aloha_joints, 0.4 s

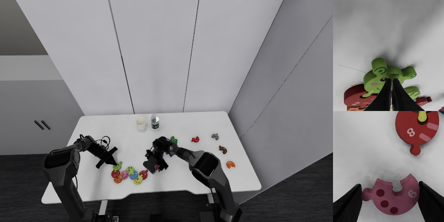R joints 46 122 -88 12 59 -100, 266 21 45, -12 15 -98, 67 75 3, 61. L joints 13 117 -65 -31 65 -9, 303 268 27, -19 -51 -84, 67 -69 27, 0. Camera -81 -15 880, 69 -4 -72, -5 -100 1
[0.226, 2.047, -1.132, -0.541, 1.134, -0.159, 0.00, 0.801, 2.137, -1.530, 0.214, 1.026, -1.753, 0.61]

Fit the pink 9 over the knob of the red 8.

[0.223, 2.050, -1.124, -0.531, 1.119, -0.160, 0.00, 0.927, 2.182, -1.677, 0.133, 1.087, -1.445, 0.50]
